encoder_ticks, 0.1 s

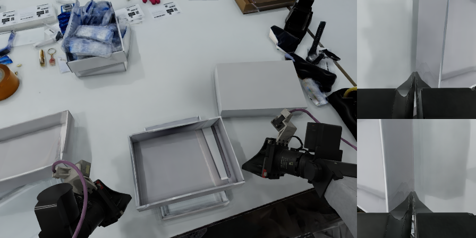R joints -25 67 33 -27 -44 3, 247 -214 87, 61 48 -63, -4 -77 -63, 0. L joints -4 62 28 -12 26 -28, 254 123 86, 59 -48 -65, 1 -80 60, 0. Camera 112 20 703, 46 -13 -88, -27 -96 0
1761,2815,2423,1740,1548,2078,0,2005,2752,2365,1908,2348,1735,0

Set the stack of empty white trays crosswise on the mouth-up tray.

1724,2810,2523,1623,1530,2013,0,2041,2698,2442,1798,2387,1774,0
